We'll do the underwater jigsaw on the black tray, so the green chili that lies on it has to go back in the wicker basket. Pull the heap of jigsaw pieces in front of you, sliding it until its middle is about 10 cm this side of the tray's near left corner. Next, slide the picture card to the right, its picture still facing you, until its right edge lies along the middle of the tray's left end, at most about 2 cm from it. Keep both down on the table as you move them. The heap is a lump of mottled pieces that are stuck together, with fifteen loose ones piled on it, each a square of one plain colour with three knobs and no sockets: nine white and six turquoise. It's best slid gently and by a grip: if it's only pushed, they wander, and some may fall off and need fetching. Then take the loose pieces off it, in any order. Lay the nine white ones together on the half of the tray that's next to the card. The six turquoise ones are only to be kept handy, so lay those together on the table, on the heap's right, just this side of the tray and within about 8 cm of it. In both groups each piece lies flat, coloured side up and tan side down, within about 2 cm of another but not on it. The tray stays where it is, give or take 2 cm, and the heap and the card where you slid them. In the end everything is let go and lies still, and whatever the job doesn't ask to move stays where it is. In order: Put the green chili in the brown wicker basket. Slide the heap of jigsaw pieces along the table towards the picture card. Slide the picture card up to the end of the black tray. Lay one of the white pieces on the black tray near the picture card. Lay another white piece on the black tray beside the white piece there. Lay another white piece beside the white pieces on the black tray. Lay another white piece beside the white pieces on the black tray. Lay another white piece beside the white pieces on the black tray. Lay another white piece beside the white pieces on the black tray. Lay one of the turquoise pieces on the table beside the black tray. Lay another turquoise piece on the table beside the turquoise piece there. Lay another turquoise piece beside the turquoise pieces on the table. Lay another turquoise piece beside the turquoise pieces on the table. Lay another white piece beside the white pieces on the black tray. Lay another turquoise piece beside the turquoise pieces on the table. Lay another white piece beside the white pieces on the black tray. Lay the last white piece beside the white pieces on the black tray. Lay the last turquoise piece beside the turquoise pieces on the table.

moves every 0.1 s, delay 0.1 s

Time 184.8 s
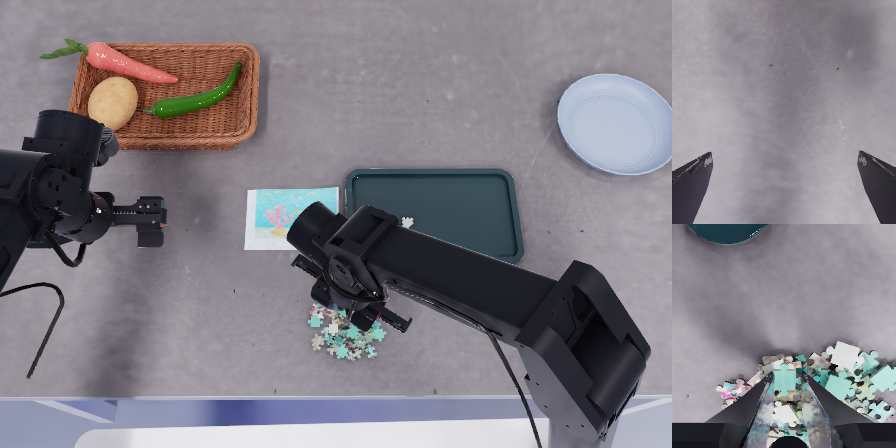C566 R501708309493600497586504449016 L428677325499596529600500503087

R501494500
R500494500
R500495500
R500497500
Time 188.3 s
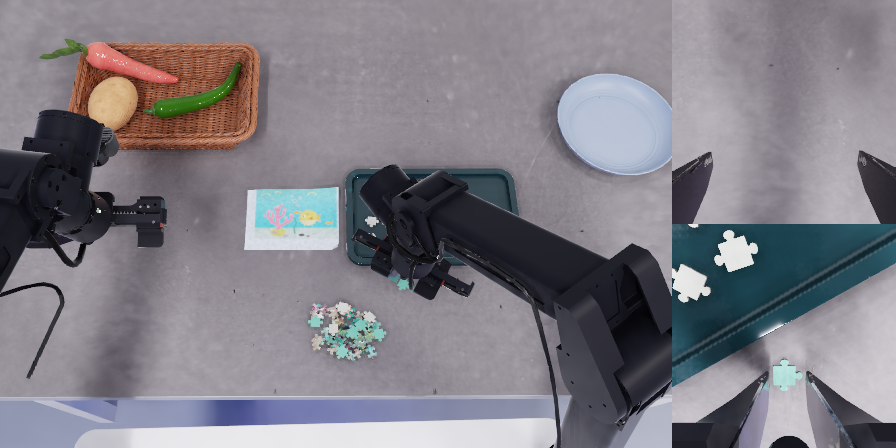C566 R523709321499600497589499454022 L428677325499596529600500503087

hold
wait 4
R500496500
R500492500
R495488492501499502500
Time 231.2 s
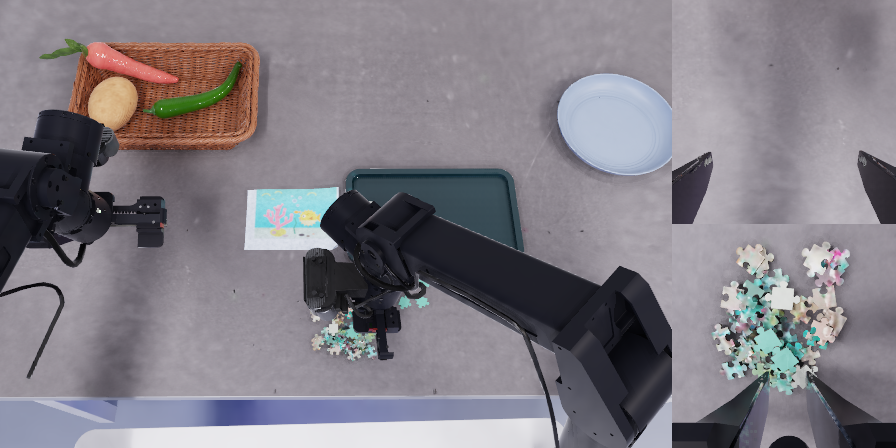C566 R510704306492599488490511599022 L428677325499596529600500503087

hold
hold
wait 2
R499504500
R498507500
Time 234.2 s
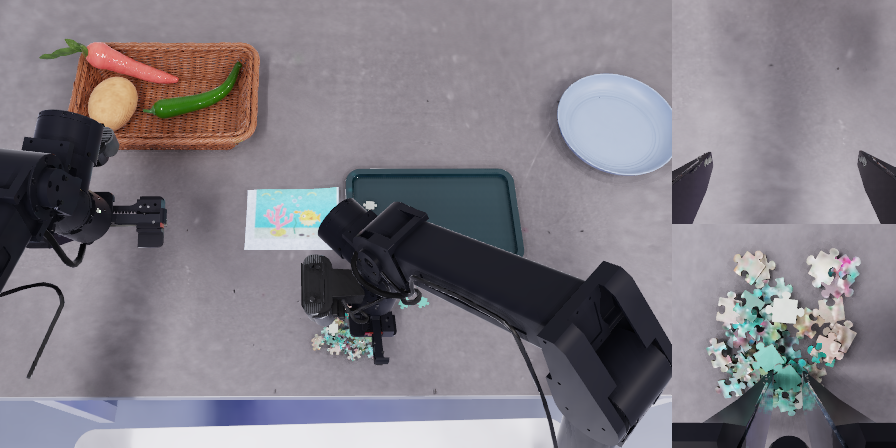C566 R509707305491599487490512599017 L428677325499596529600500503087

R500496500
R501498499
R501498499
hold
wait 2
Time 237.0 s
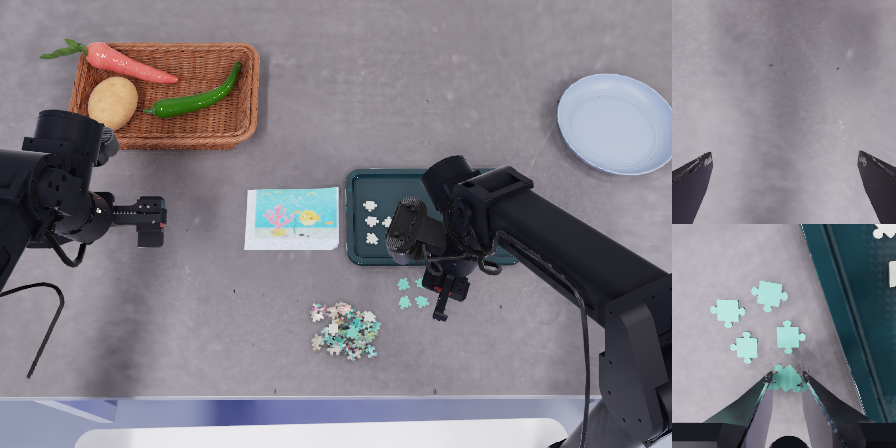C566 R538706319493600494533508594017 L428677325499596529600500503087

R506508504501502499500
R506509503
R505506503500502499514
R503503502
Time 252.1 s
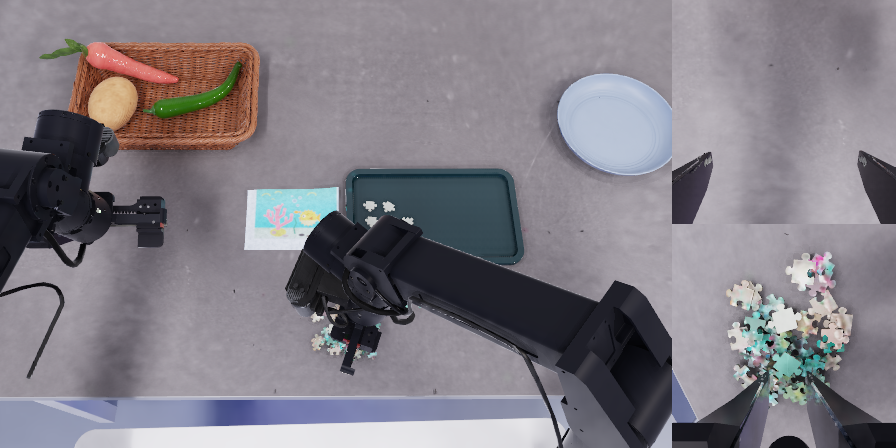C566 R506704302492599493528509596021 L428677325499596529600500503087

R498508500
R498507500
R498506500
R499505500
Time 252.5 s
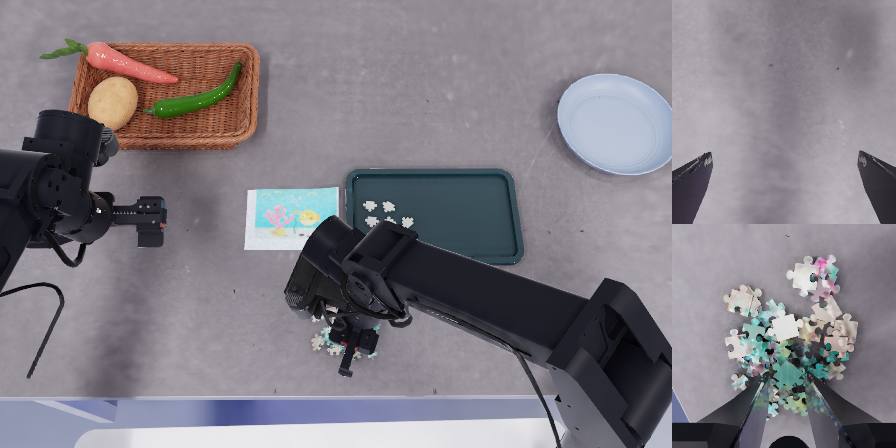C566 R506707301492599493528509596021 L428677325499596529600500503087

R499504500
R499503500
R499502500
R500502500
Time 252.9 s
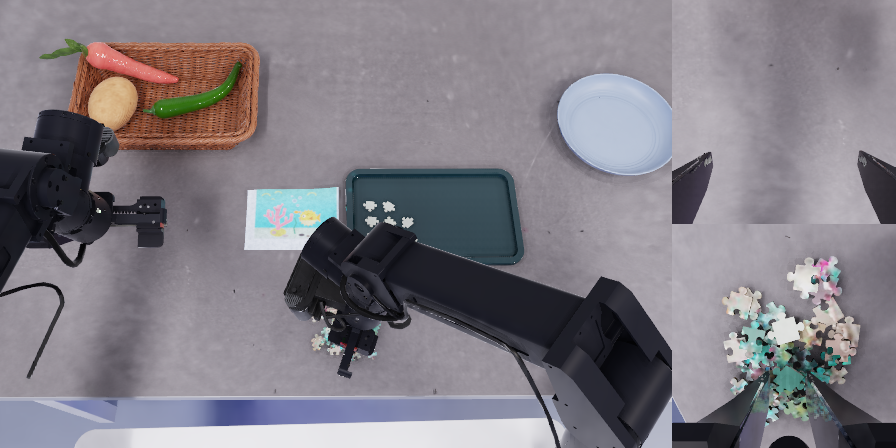C566 R506707301492599493528509596021 L428677325499596529600500503087

R500502500
hold
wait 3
R500500500501500500495
R500500501501500500495
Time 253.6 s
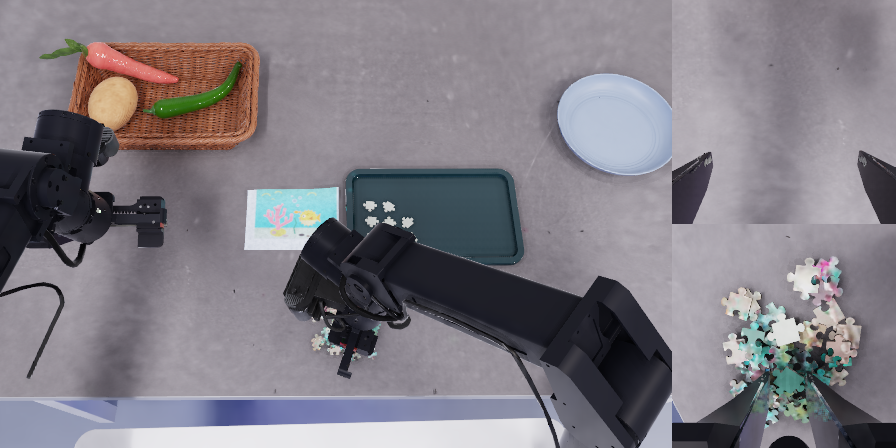C566 R506708301492599493528509596020 L428677325499596529600500503087

R500500501501500500495
R500499501501500500495
R500499501501500500495
R500499501501500500495
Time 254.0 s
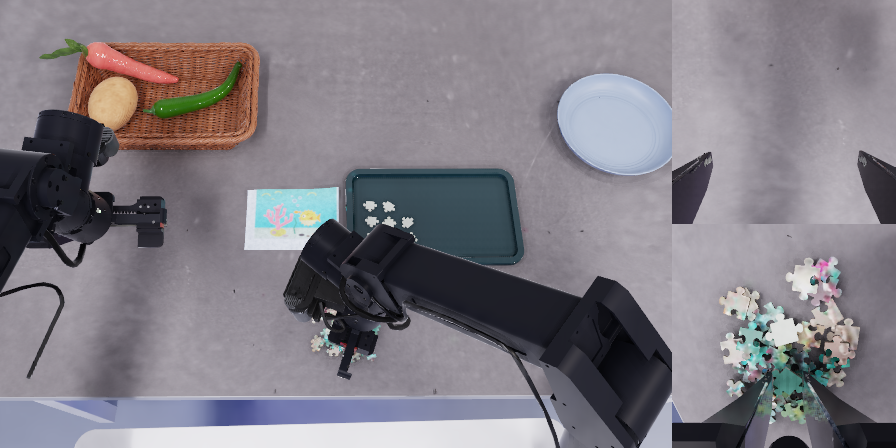C566 R506708301492599493528509596018 L428677325499596529600500503087

R501497501500500500509
R501494501
R501494500
R500496499
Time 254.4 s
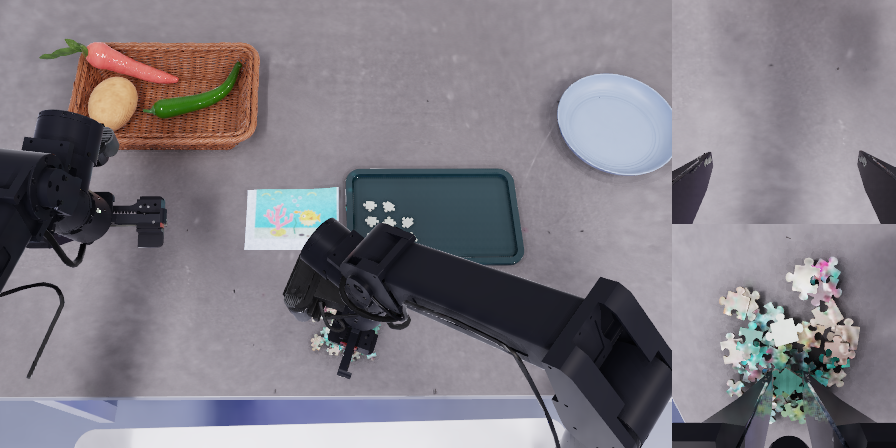C566 R506707301492599493528509596018 L428677325499596529600500503087

hold
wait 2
R500501500
R500503500
R499503500
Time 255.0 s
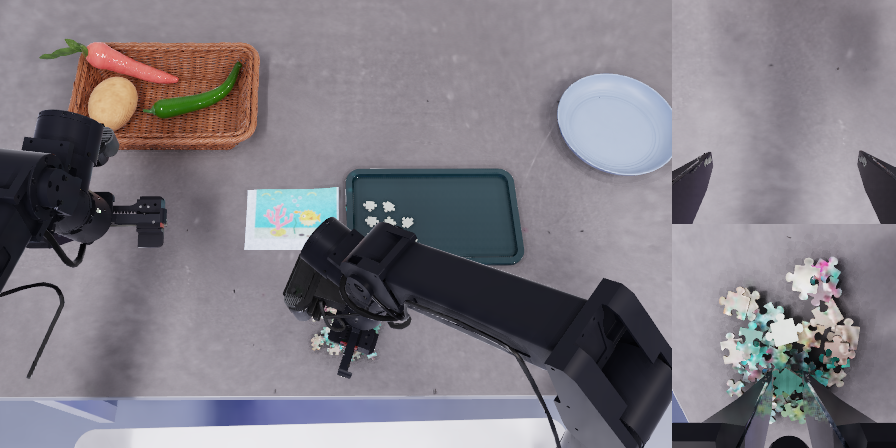C566 R506706301492599493528509596018 L428677325499596529600500503087

R499504499
R500504499
R500503499
R500503500500500500514
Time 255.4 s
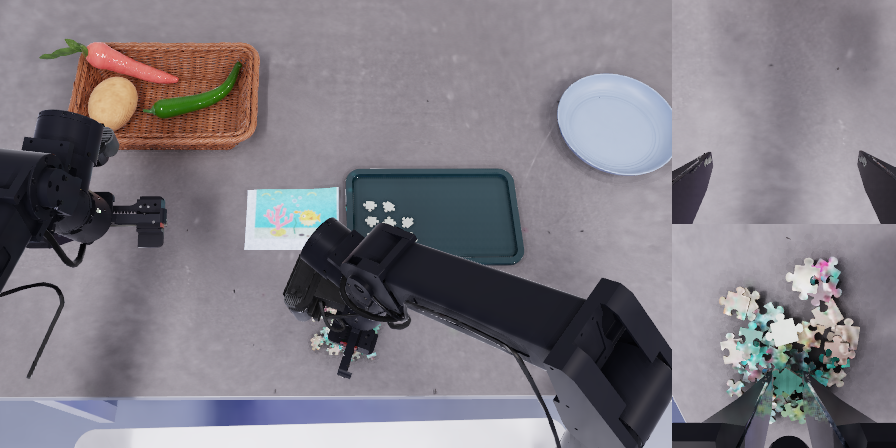C566 R506707301492599493528508596018 L428677325499596529600500503087

R500502500
R500502499500500500496
R500502499500500500495
R500501500500500500495
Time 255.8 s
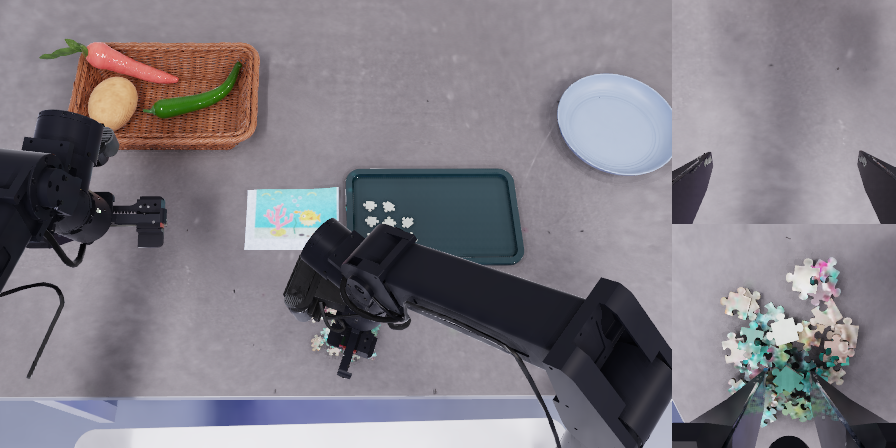C566 R506707301492599494528508596022 L428677325499596529600500503087

hold
hold
hold
hold
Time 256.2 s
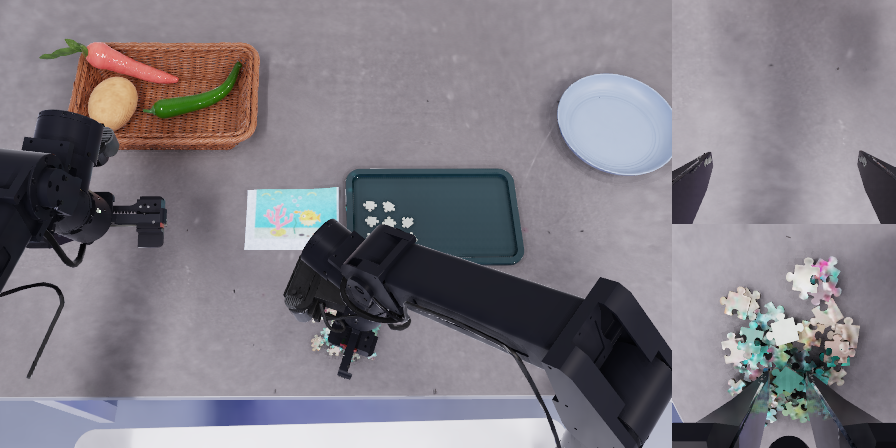C566 R506708301492599493528508596022 L428677325499596529600500503087

hold
R500496500
R501493501
R502488501
R502485500
R502489500
R502495499
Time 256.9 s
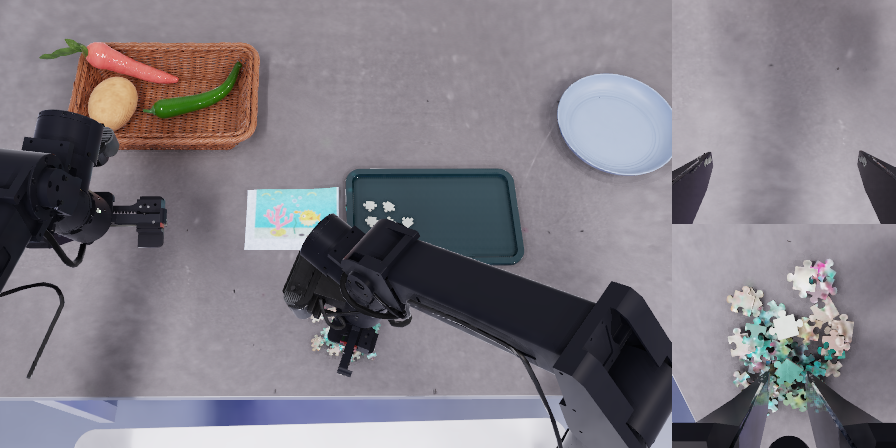C566 R506704301492599494528508596022 L428677325499596529600500503087

R502499499
hold
hold
hold
hold
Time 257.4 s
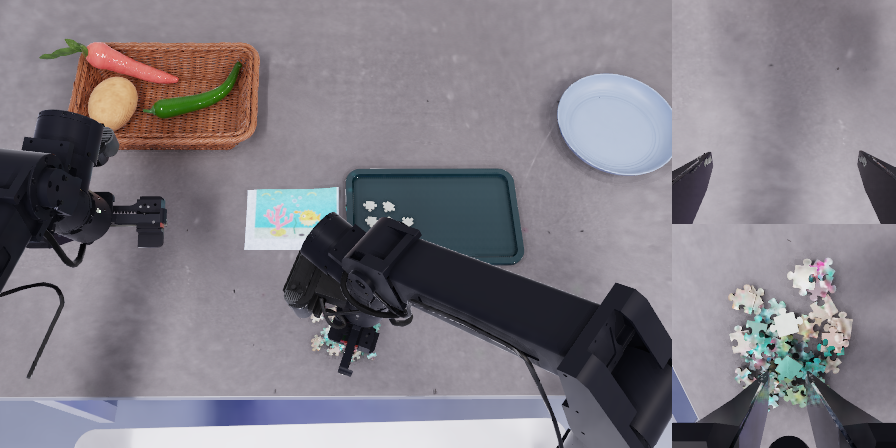C566 R506703301492599494528508596022 L428677325499596529600500503087

hold
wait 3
R498500501499498497500
R497500502498496495500
R495501503498492490500
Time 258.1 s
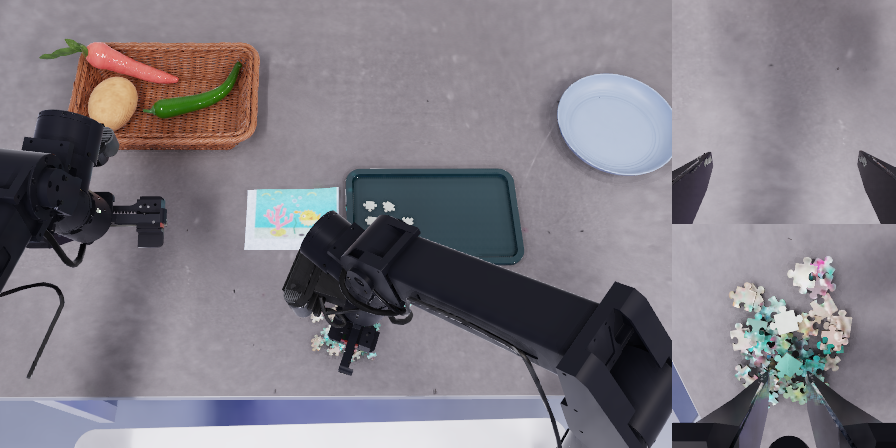C566 R506703302494600493527509596022 L428677325499596529600500503087

R494501502497488487500
R494502501497487485500
R497502501497488485500
R499502500497492489500
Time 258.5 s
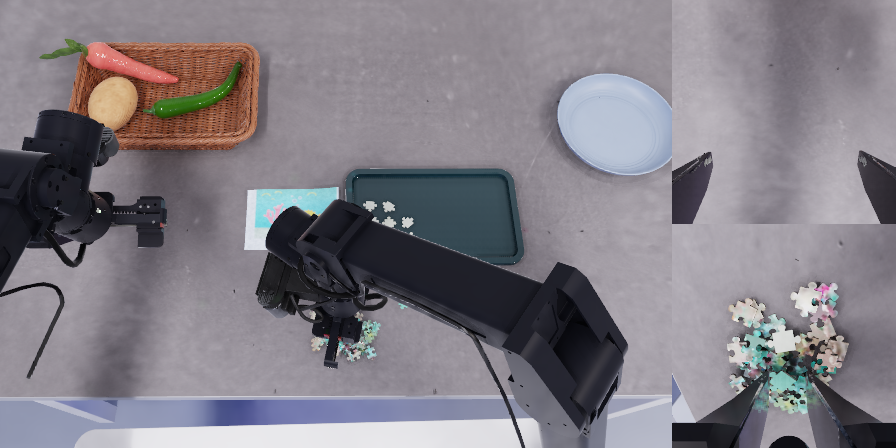C566 R502703304509599490515508599022 L428677325499596529600500503087

R500501500497492490500
R498501501497490489500
R498502501498491490500
R499501499498493491500
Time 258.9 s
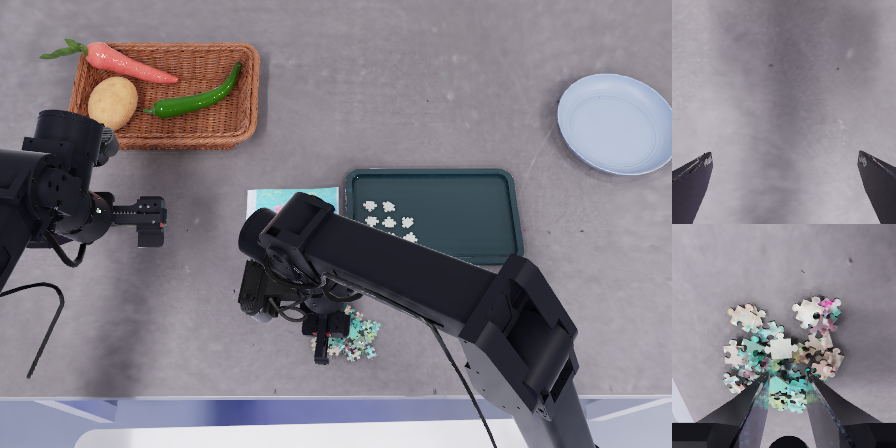C566 R500703304522597490505509599022 L428677325499596529600500503087

R499500500498494491500
R500501500498495494500
R503502498499497496500
R503501499
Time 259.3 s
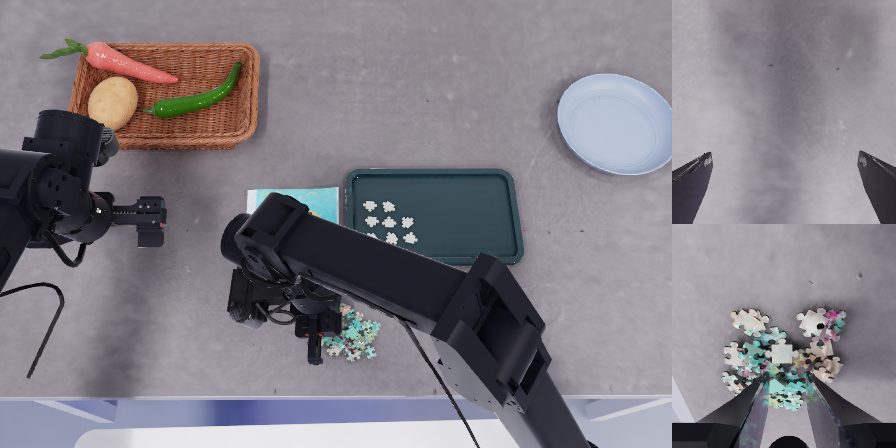C566 R499703305530595490499511599022 L428677325499596529600500503087

R502501500
hold
R501501499
hold
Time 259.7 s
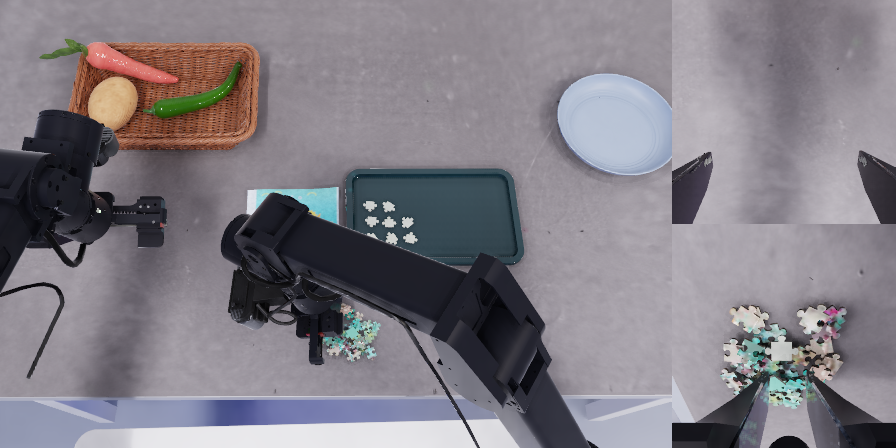C566 R499703305531595490499511599022 L428677325499596529600500503087

hold
hold
hold
R501504499
R502506498
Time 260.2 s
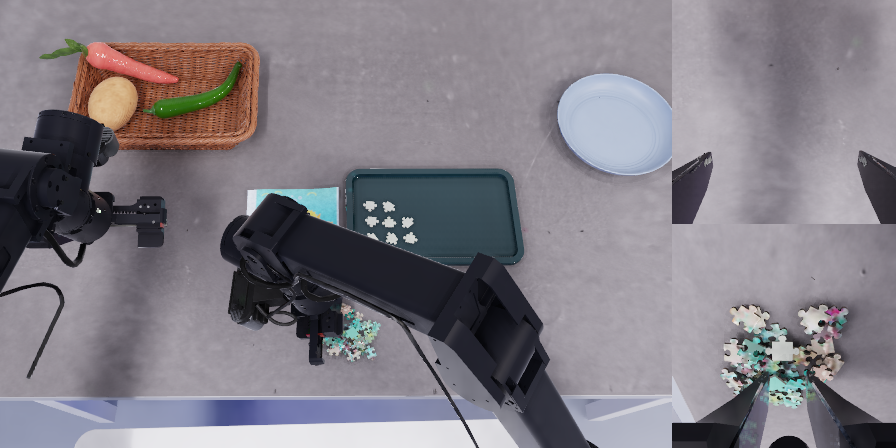C566 R499704304532594490499511599022 L428677325499596529600500503087

R502508498
R500508499
R499505499
R500504500
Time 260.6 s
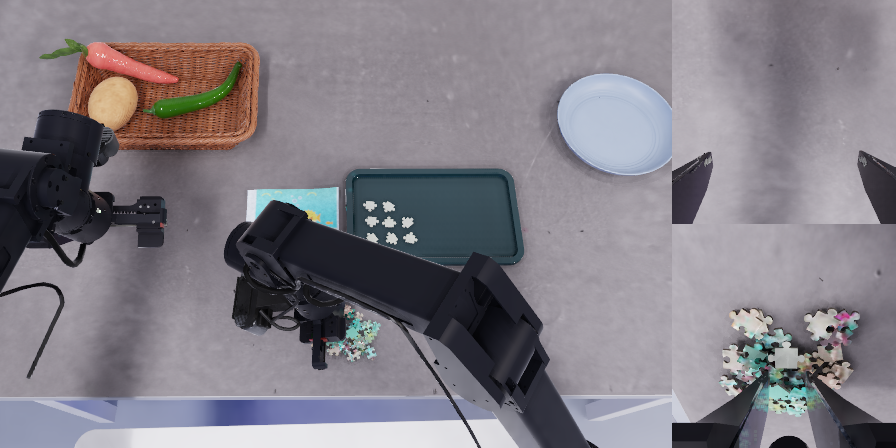C566 R500706304533594490499512599022 L428677325499596529600500503087

R500504500
R500502500
R500501501
hold
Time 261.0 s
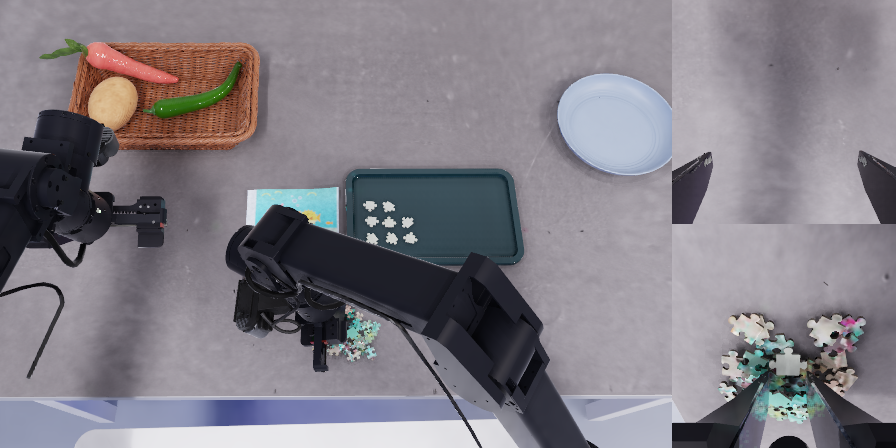C566 R501708303532594490498511599022 L428677325499596529600500503087

hold
hold
hold
hold
hold
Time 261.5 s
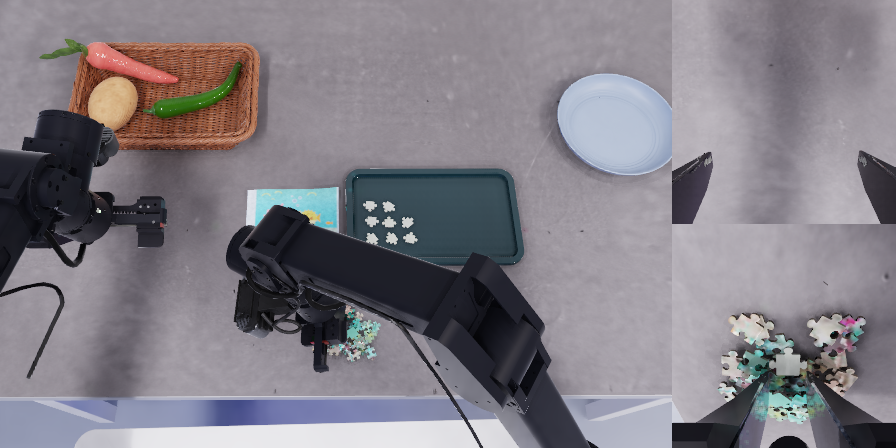C566 R501708303532594490498511599022 L428677325499596529600500503087

hold
R499500501
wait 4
R499500500500500500495
R499500500500500500495
R501500499500500499495
R501500499499500499495
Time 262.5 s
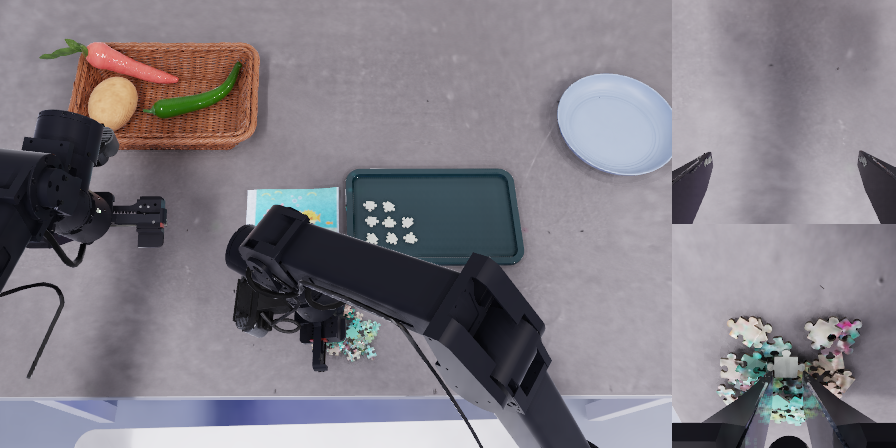C566 R500708304531595491498511599017 L428677325499596529600500503087

R501500499499500499495
R501499499499500499495
hold
hold
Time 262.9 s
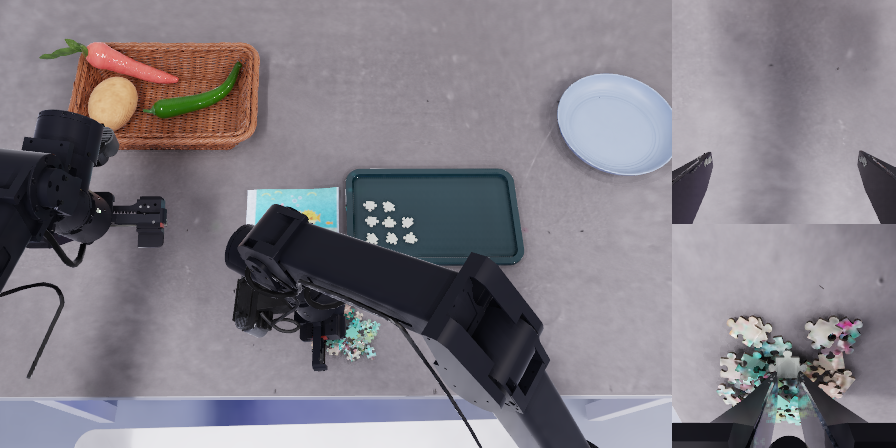C566 R500708304532594490498511599012 L428677325499596529600500503087

hold
hold
R499497500
R499494500
R499496500
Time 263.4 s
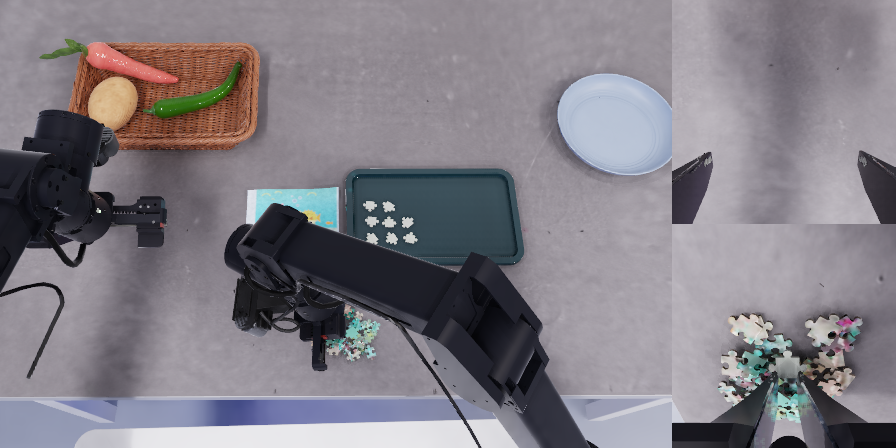C566 R500707304532594490498511599012 L428677325499596529600500503087

hold
hold
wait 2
R499496500
R498492501
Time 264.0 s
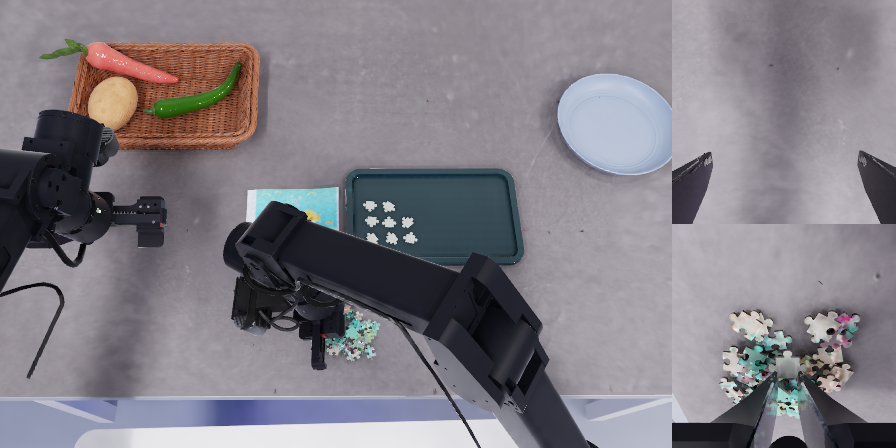C566 R500706304532594490498511599012 L428677325499596529600500503087

R504492509
R511494517500501501500
R518497526
R521498532500500501500
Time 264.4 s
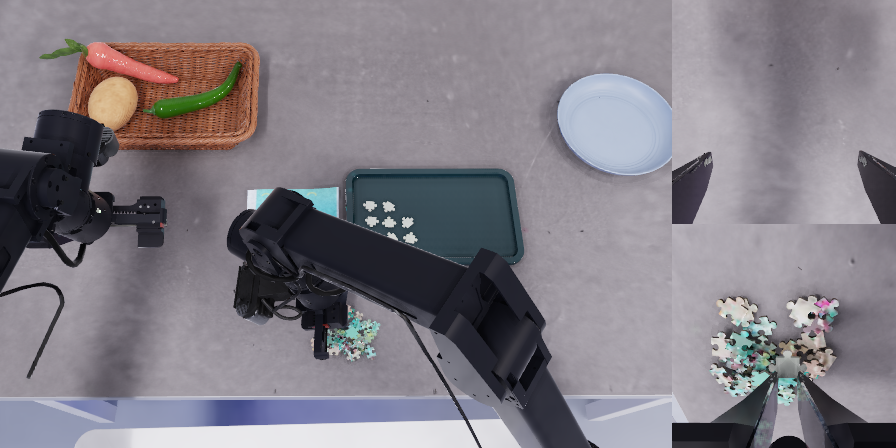C566 R503704309531594489500512599012 L428677325499596529600500503087

R521498532
R522500532499498501500
R522500531
R521500531500499501500
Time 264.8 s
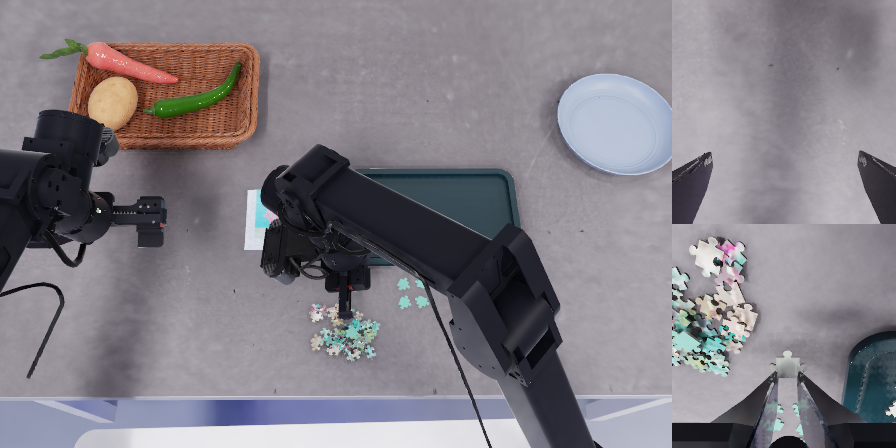C566 R509703320529595488500512599012 L428677325499596529600500503087

R521500531
R522500531499499501500
R522500531
R523501531
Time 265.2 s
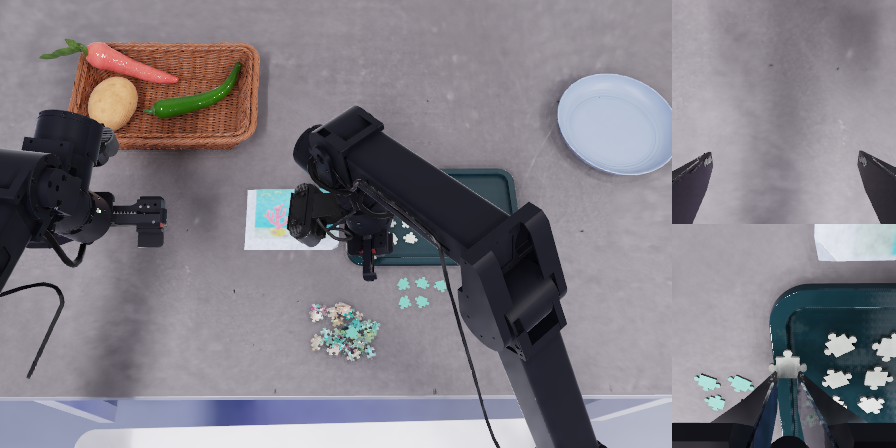C566 R516703333527595488501513599012 L428677325499596529600500503087

R522501530499498501500
R520501527
R514501517
R511503513
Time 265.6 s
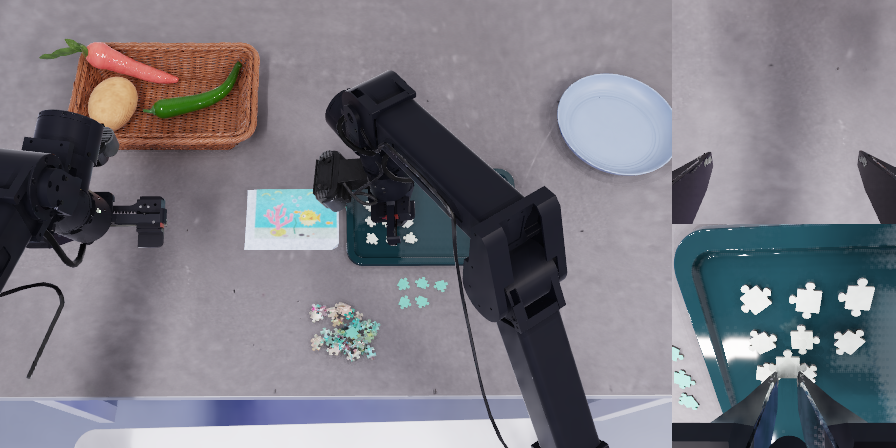C566 R525704345526596487501513599012 L428677325499596529600500503087

R509505512
R509506513
R511505512499500500500
R508503509
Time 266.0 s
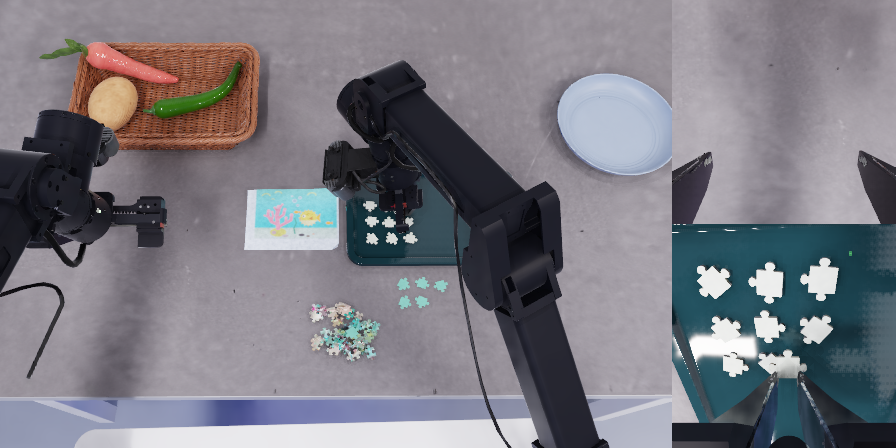C566 R527705349526596487500514599012 L428677325499596529600500503087

R506503507
R505503506
R503503503
R503504502
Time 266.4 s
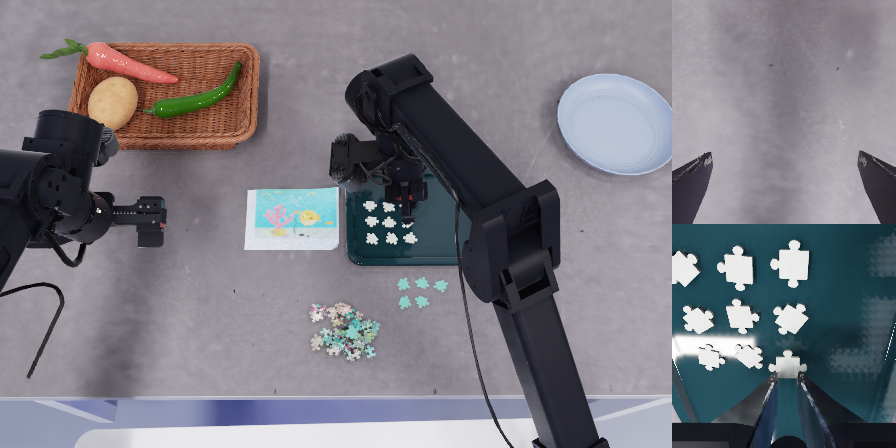C566 R529706352525596486501514599012 L428677325499596529600500503087

R503506503
R503507504
R503505504500500500510
R501502503501500500510
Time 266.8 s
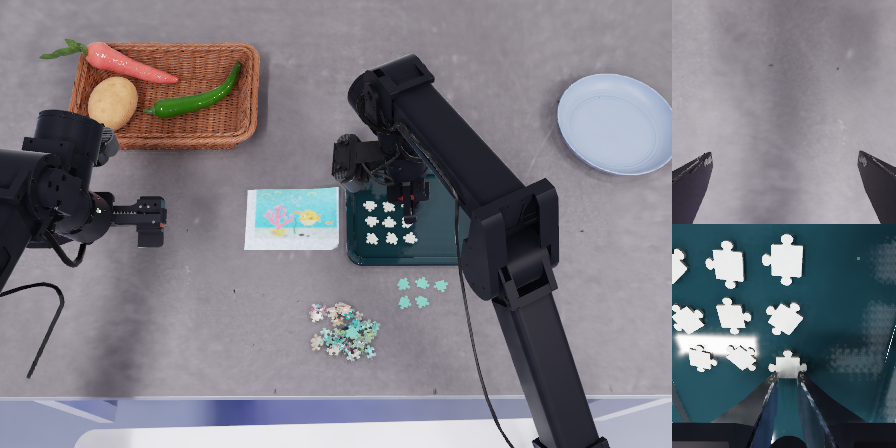C566 R529708353526596485501515599015 L428677325499596529600500503087

R501501502501499500506
R500501501
hold
hold
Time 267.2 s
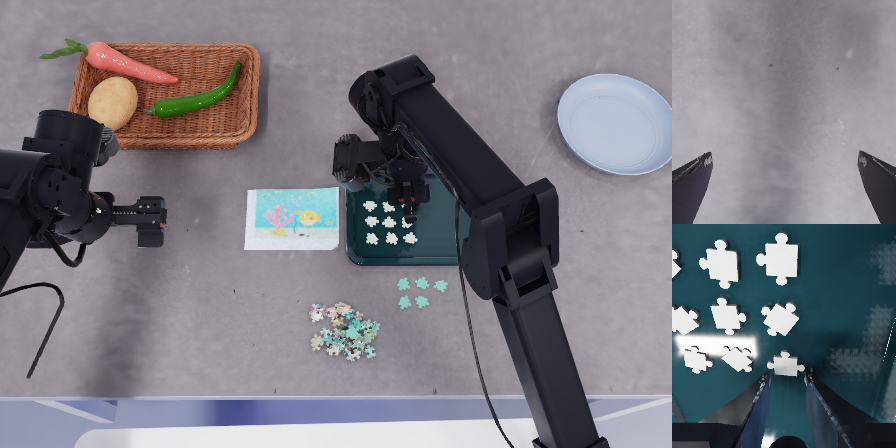C566 R529708353525596486500515599021 L428677325499596529600500503087

hold
hold
hold
hold
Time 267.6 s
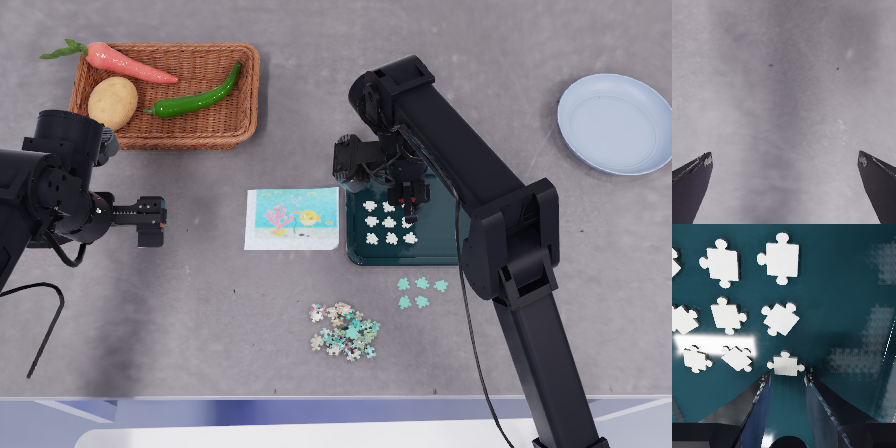C566 R530708353526596486500515599021 L428677325499596529600500503087

R499496501
R499492502
R494493490500501502500
R490498476499501504500
R483498469500501507500
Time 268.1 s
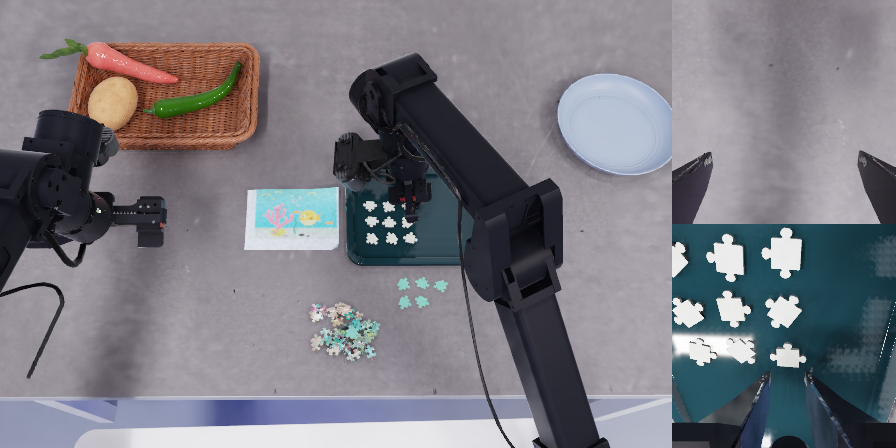C566 R529707350525596486500515599021 L428677325499596529600500503087

R477495469503501509500
R477496468503501508500
R485498480502502506500
R485498480501502506500
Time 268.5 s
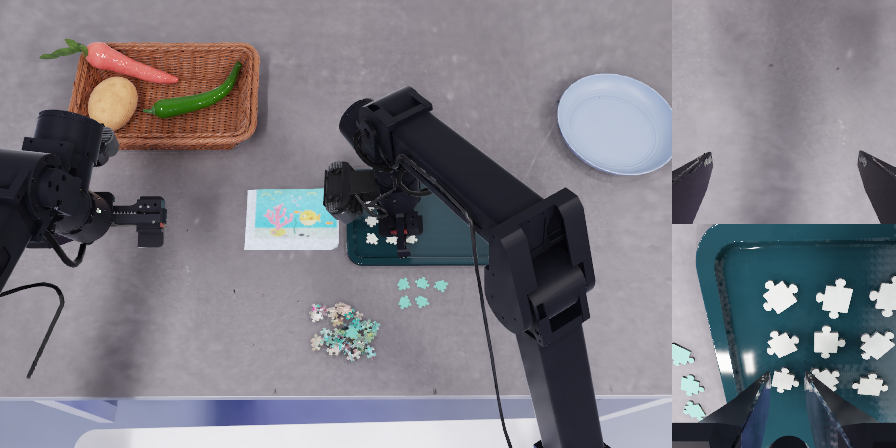C566 R524705339518598488498512599021 L428677325499596529600500503087

R484498473501502507500
R480496466502502508500
R483496478502501507500
R484497480502502506500
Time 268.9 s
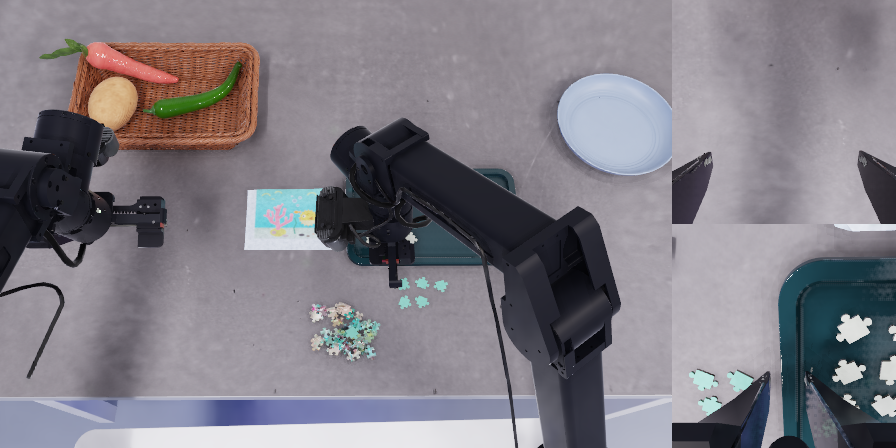C566 R518705327510599490497510599021 L428677325499596529600500503087

R484498474501502507500
R479496466501501508500
R484496478501502507500
R486497480501502506500
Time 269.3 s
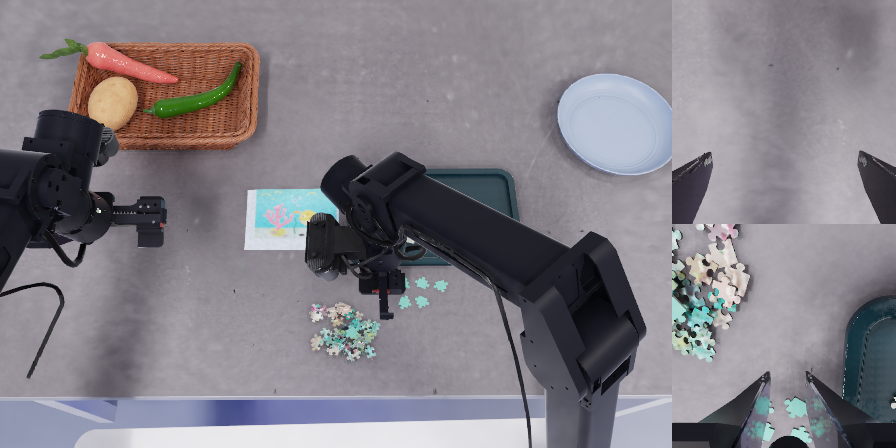C566 R514704317504600492497509600021 L428677325499596529600500503087

R486497478501502506500
R484496475501501506500
R485496480501502506500
R488497485501502505500
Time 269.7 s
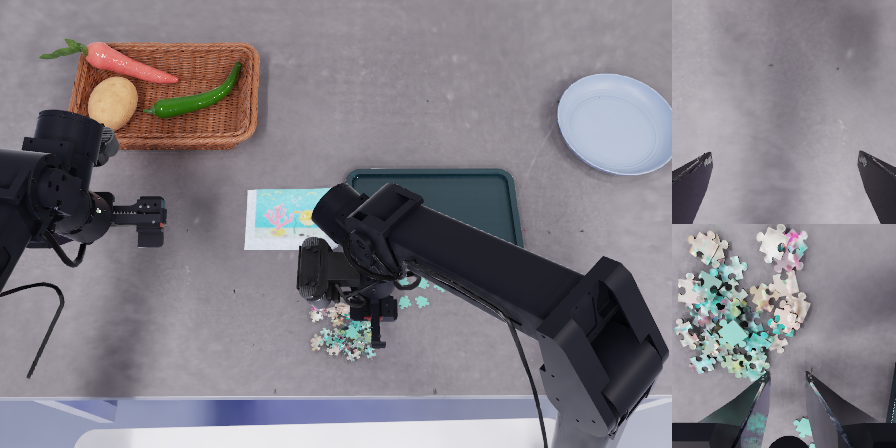C566 R511704310500600493497507600021 L428677325499596529600500503087

R490497488500502504500
R492498490500502504500
R493498491500501504500
R493497492500501503500
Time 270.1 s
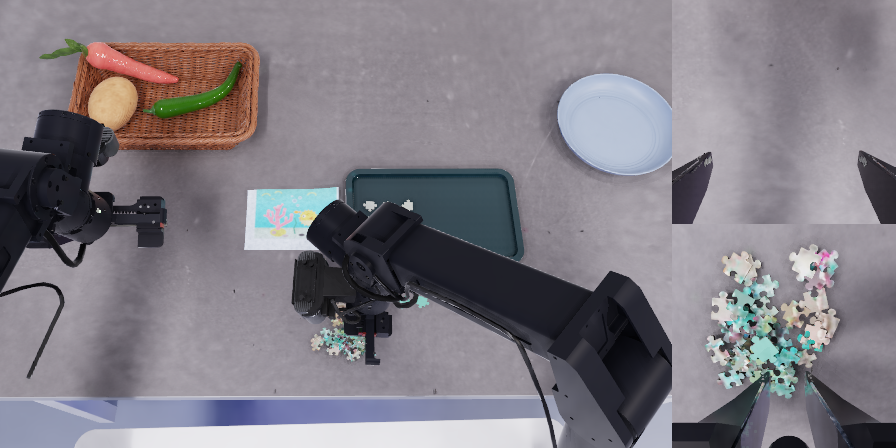C566 R509704305496600494498506600021 L428677325499596529600500503087

R493497493500501503500
R493497492500501503500
R494497493500501503500
R494497495
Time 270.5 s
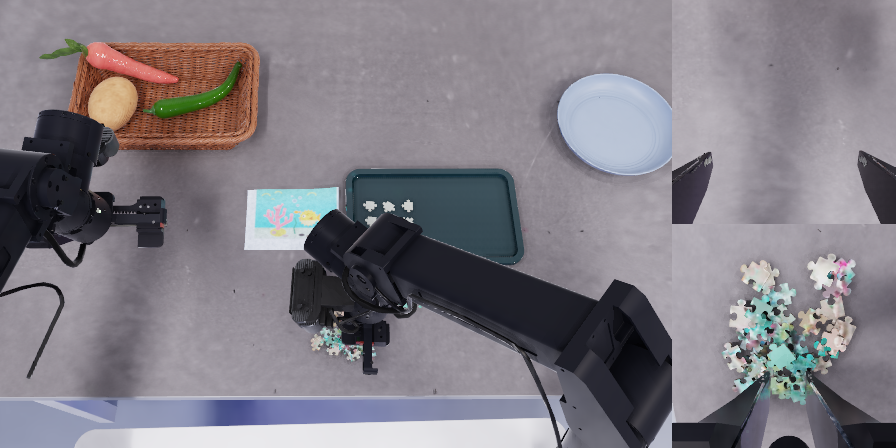C566 R508704302495600495498505600021 L428677325499596529600500503087

R496498498
R497498499
R497498499
R497498499
R497498499
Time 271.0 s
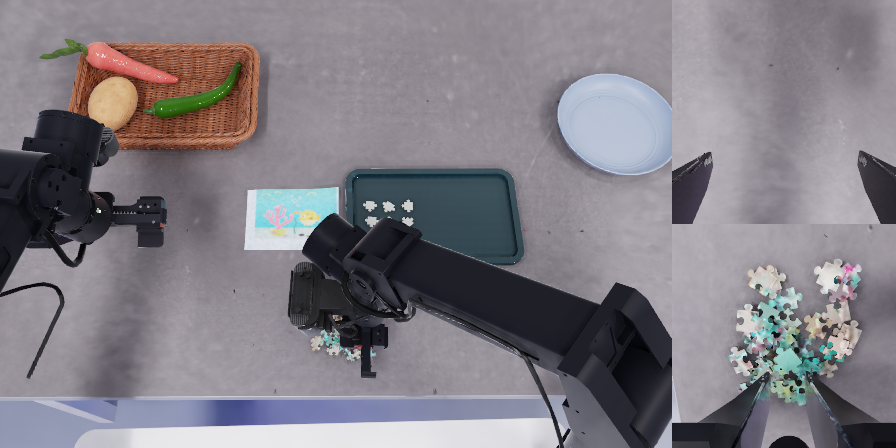C566 R507704302494600495498505600021 L428677325499596529600500503087

R498498500
hold
hold
hold
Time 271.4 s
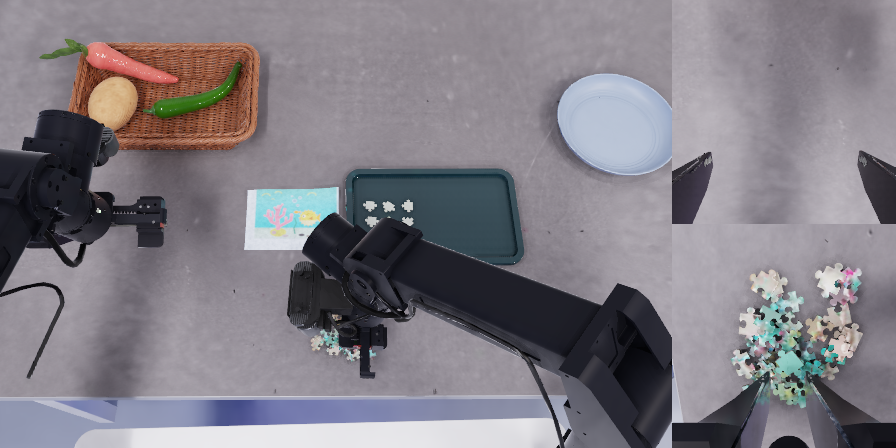C566 R507703302493600494499506600021 L428677325499596529600500503087

R499503500
R499506500
R499508500
R499510500
R499508500
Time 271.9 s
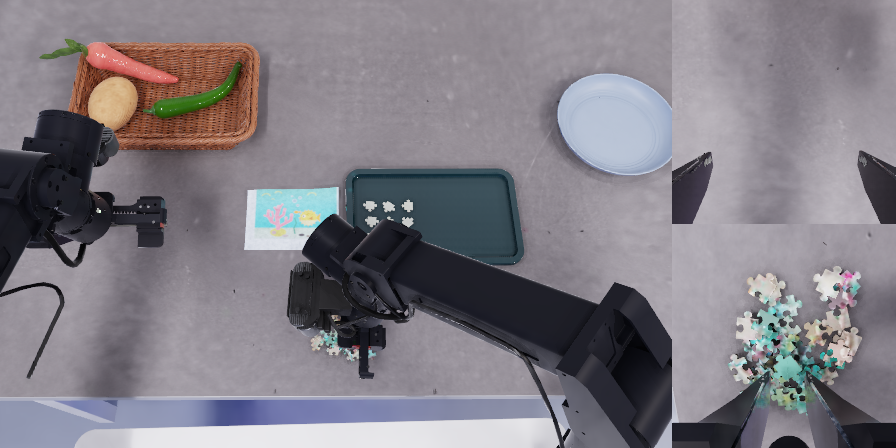C566 R506705302492600495499505600021 L428677325499596529600500503087

R499507499
R500507499
R501506499
R501505499
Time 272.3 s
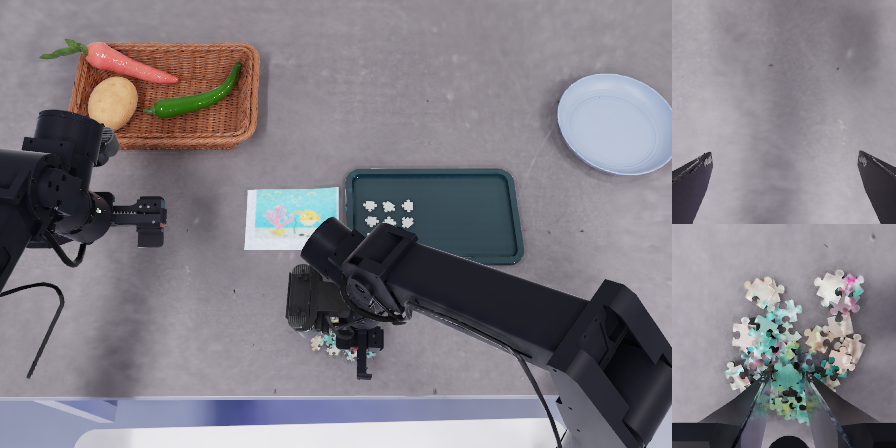C566 R506707302492600495499505600021 L428677325499596529600500503087

R500503500
R501503500
R501503499
R500502499
